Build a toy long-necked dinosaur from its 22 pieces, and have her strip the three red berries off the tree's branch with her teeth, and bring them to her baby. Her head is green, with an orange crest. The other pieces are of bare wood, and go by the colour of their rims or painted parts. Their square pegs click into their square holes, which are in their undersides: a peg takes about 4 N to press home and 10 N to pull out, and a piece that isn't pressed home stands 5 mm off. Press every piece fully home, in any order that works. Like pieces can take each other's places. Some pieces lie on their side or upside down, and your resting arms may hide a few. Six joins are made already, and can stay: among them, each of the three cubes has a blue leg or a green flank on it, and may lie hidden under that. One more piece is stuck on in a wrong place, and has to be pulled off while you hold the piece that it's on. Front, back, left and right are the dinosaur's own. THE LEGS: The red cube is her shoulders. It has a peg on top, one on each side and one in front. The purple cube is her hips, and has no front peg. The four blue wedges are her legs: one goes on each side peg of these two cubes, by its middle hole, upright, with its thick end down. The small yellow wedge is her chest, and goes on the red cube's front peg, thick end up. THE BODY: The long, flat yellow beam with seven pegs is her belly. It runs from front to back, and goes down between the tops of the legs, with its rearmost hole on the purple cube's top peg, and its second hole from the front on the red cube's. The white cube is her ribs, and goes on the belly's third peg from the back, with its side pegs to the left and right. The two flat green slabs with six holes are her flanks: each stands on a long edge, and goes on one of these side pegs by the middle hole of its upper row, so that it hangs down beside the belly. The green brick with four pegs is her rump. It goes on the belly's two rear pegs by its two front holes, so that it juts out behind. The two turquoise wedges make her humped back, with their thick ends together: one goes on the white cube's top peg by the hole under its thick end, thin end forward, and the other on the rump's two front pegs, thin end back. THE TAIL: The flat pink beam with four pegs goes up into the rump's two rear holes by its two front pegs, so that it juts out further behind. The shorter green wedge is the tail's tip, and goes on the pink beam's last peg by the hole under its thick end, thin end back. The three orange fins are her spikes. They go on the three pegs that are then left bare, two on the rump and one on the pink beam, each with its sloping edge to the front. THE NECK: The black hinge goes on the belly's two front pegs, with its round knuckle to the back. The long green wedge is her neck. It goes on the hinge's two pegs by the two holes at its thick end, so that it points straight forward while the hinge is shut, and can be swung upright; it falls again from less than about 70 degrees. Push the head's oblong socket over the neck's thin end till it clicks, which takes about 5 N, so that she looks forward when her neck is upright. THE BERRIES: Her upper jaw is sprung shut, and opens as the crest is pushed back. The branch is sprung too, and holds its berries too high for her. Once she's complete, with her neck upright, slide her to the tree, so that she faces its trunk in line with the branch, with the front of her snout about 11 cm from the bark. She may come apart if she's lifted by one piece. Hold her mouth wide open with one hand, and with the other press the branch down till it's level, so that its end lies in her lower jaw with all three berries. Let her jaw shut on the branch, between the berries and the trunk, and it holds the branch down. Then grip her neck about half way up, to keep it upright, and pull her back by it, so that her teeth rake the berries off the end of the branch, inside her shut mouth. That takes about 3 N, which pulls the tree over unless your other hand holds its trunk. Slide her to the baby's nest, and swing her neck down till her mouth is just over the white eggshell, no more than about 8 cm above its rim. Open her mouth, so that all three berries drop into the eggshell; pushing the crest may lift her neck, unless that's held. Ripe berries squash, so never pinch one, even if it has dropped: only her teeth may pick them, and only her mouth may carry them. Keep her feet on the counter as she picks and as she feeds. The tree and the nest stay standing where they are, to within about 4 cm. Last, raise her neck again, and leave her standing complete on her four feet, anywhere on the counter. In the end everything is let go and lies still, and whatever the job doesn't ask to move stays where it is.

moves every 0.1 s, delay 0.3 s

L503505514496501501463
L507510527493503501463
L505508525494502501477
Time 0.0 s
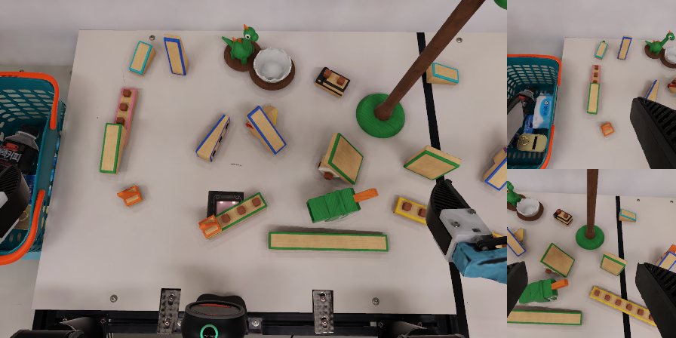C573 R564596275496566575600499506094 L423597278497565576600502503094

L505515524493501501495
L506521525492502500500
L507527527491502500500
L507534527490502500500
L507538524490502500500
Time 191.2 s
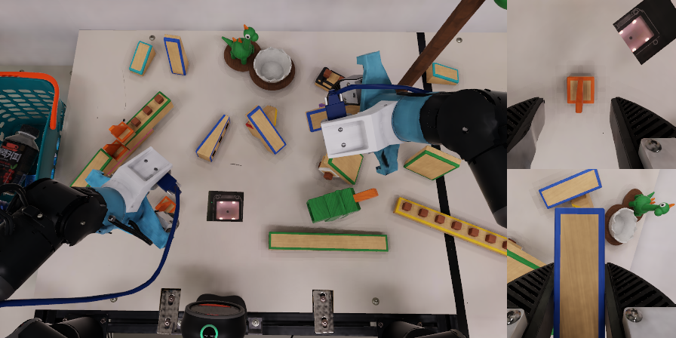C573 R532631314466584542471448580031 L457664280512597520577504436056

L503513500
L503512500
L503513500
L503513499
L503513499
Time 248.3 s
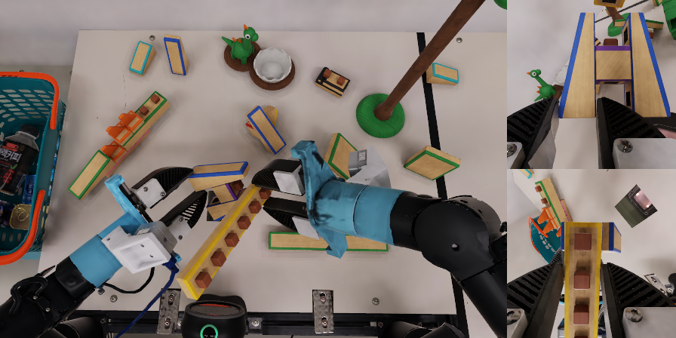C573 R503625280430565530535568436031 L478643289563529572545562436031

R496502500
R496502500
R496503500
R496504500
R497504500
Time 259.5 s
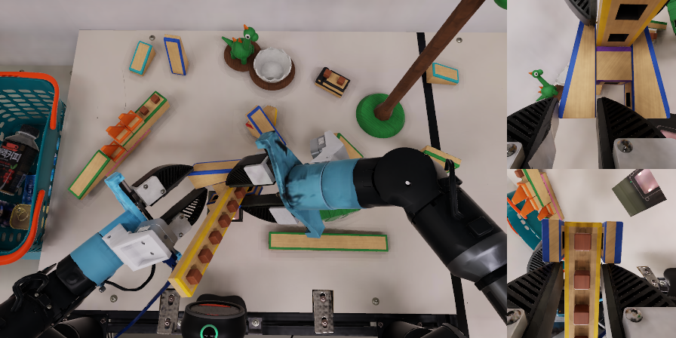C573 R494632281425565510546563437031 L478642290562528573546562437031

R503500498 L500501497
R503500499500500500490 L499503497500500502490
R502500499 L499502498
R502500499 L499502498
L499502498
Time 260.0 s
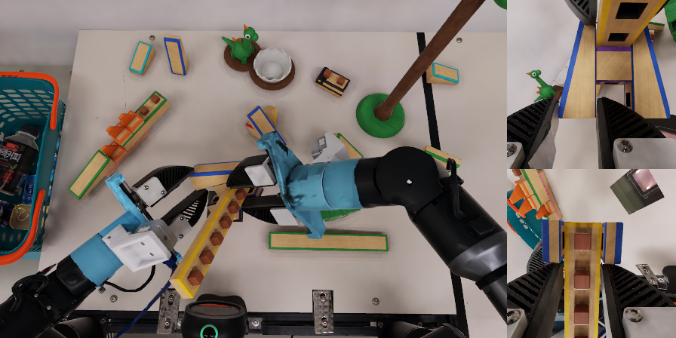C573 R494632281424565509546562437031 L478642289563529572546562436031

L499502498
L498502498
L498502498
L498502498
L498502498
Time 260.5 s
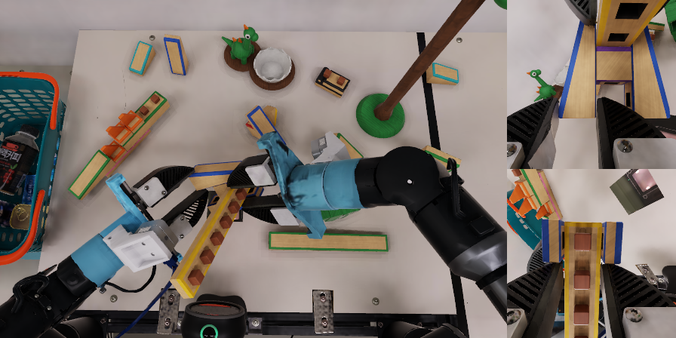C573 R494632281424565509546562437031 L478642289563529572546562436031

L498502499
L498503499
L498503499
L498503499
L498503499
L498503499
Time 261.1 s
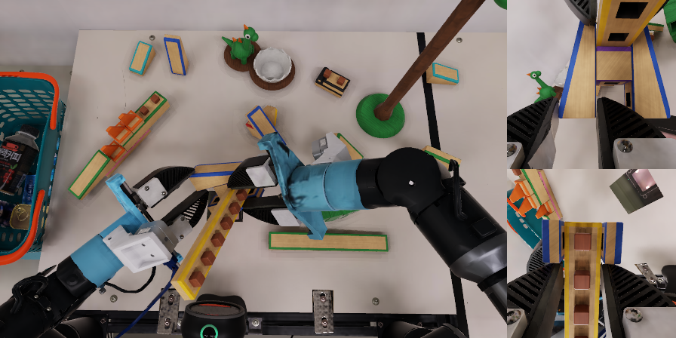C573 R495631280424565509546563437031 L478642289563529572545562436031

L498503499
R499500500 L498503499500500502519
L498504499500500502519
L492501494500500502516
R498498501 L487500488
R497496502 L480500482
R498497502 L475502478497500503500
R496497510504496501490 L477493487498497503500
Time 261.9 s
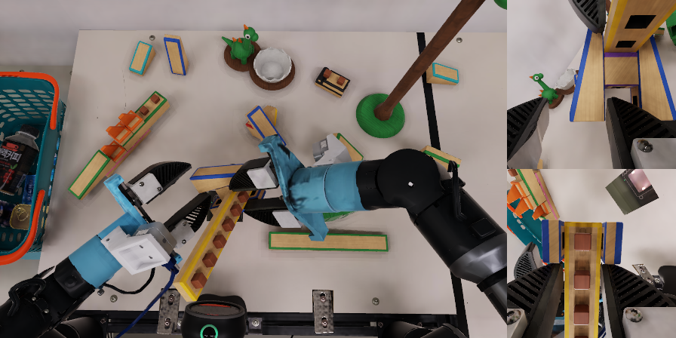C573 R495632280425565509547562437031 L478639287564526572545563437049

R495498518507492501490 L481485497499495504500
R495498519508492500490 L485485505500494503500
R493498520509491501490 L483477512502492502500
R492498520509490501490 L482472514503491502500
R492498522510489500490 L480467516504490501500
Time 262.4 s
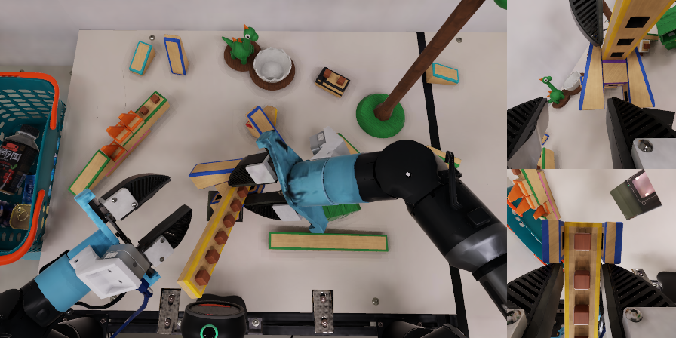C573 R495633284425566508551565444031 L472631282564524573546564438049

R492498522511488500490 L478466518506489501500
R492498521511488500490 L476466519507488501500
R493499520511488500490 L475466521507487501500
R493500519511488500490 L473465522508486500500
R493500519512488499490 L472465523509486499500
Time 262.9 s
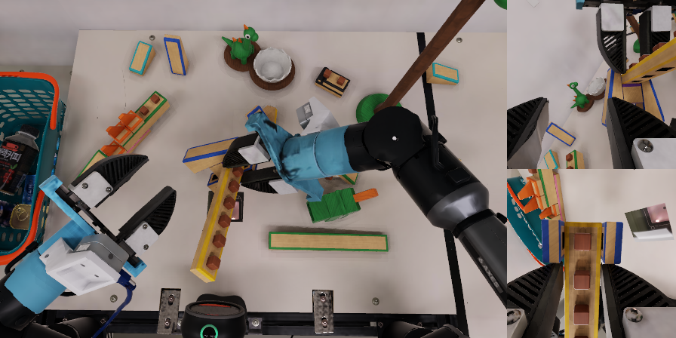C573 R492634292424565505560571463031 L467615288557517580552569449049

R493500518512488499490 L471465523509486499500
R493500516512487499490 L470465524510485499500
R493500515511487499490 L470465524510485499500
R493501514511487499490 L470467525509485500500
R493501513511488499490 L471469525508485499500
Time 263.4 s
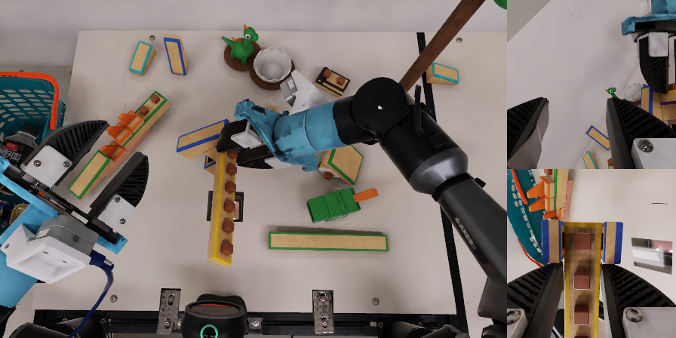C573 R490635299425566502565574485031 L459598294547502588560573467049

R493501512512488499490 L472470524507486499500
R493500511512488499490 L473471523506486500500
R491501511514485498490 L480485518502489500500
R489502510515483498490 L486498512499492501500
R488503509516482498490 L492508508497495501500
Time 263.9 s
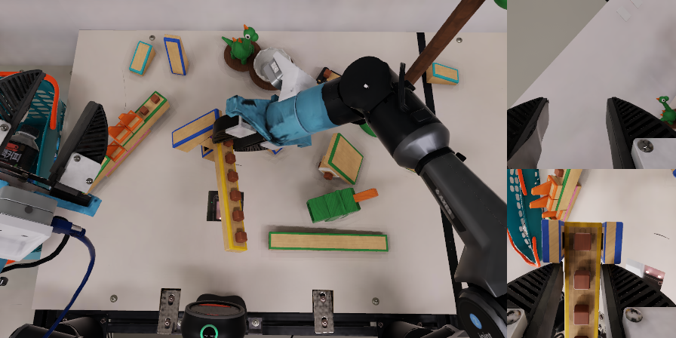C573 R488636304426567500567574505031 L451582301534487593565575487049

R487503506517481497490 L494511507496497501500
R487503503517481497490 L495511507496498502500
R487503502517481497490 L496511507496498501500
R486503499517481498490 L496510506496498501500
R486503498517481498490 L497508505497498501500
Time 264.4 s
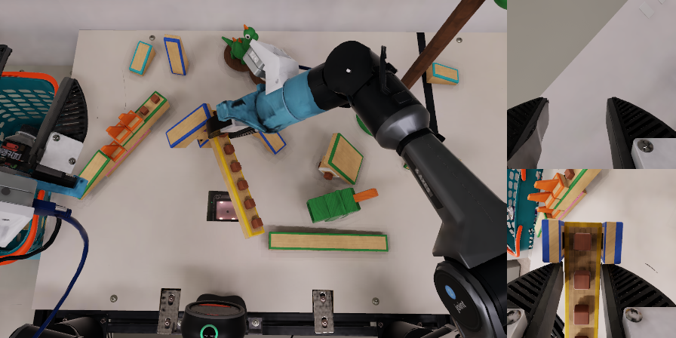C573 R484639308430571498565565540031 L448579303529485594566574491049

R486504495517481497490 L497508505497498501500
R486504494517481497490 L497508505497498502500
R486504492517481497490 L497508505497498501500
R485504492518481498490 L497508505497498501500
R485505490518482498490 L497508505497498501500
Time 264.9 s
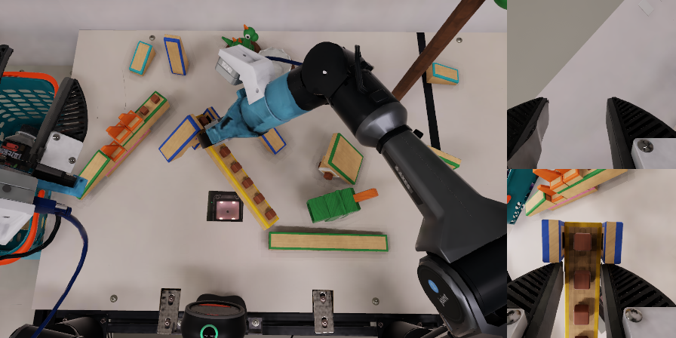C573 R481641306434575494554553566031 L448580304529486595566575491049

R485506488518482498490 L497508505497498501500
R486506484518482497490 L497508505497498501500
R485504482518482497490 L497509505497498501500
R485501480519482498490 L498509505497498502500
R485501478518482498490 L498509505497498502500
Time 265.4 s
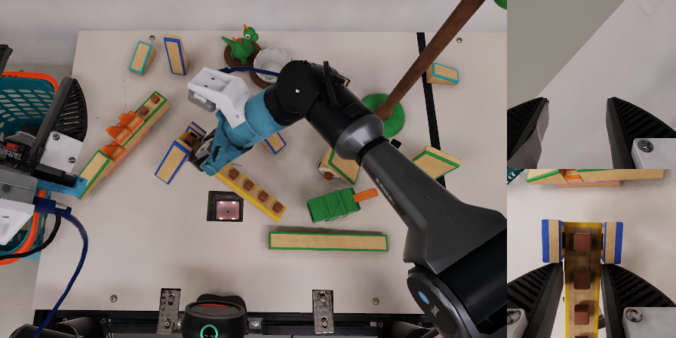C573 R476646299439579493535535587031 L448580304529485595566574491049

R486502477517483499490 L497509505497498501500
R487501479516485499490 L497510505496498501500
R488500483514488500490 L497510505496498501500
R491496491510493501490 L497510505496498501500
R492497495508495501490 L496510505496498501500
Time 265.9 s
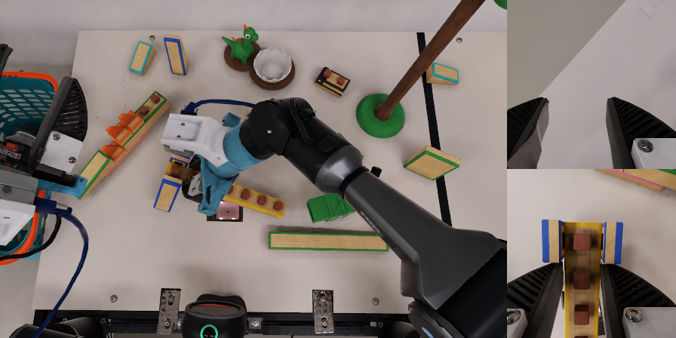C573 R472649288445583494511514598031 L448579303529485594566575492049

R493498496507496501490 L496510505496498501500
R493499496507496501490 L496510505496498501500
R493500495506496501490 L496510505497498502500
R493499496506497501490 L495509505497497502500
R493498497506497502490 L496509505497497502500
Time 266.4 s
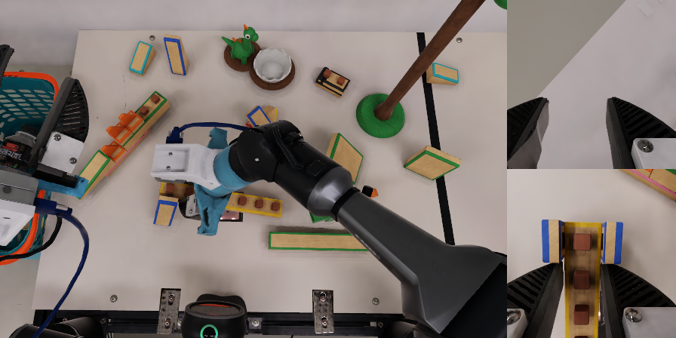C573 R470651284447584496502506600031 L448579303530485594566574491049

R493498497506497502490 L495509505497498502500
R494497499505498502490 L495509505497498501500
R494495500504499502490 L496510505496498500500
R495493502504500502490 L497508505497498501500
R495492503503500502490 L497508505497498501500
